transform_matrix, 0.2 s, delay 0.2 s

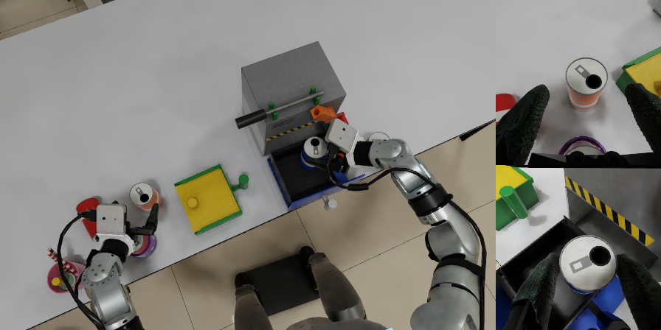R 380 -149 111, 52 59 -62, 74 -67 -2, 52. L 384 262 110, 74 -32 -59, -39 -92 0, 74. Camera 175 81 869, 28 -10 -96, -33 -94 0
right matrix: 0.424 0.741 0.521 0.380 0.449 -0.672 0.590 -0.149 0.787 -0.016 -0.617 0.111; gripper: 0.052
left matrix: 0.542 -0.390 0.745 0.384 -0.229 -0.921 -0.316 0.262 0.809 0.001 -0.588 0.110; gripper: 0.074

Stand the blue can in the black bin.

right matrix: 0.414 0.749 0.518 0.385 0.457 -0.663 0.593 -0.148 0.787 -0.009 -0.617 0.099; gripper: 0.011
left matrix: 0.542 -0.388 0.745 0.384 -0.229 -0.921 -0.314 0.262 0.809 0.000 -0.588 0.110
